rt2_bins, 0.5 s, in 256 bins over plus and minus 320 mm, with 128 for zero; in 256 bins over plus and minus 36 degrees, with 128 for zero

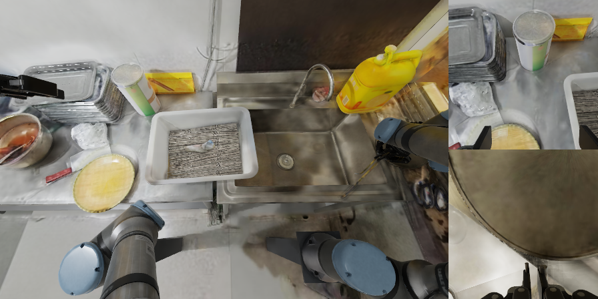R 377 -693 22, 0 0 -100, -78 -62 0, 11. L 381 421 427, 49 0 -87, -2 -100 -1, 88. Camera 80 -8 757, 42 0 -91, -1 -100 -1

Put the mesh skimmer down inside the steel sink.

0 126 131 138 128 128 128 254 128 128 128 128 128 128 0
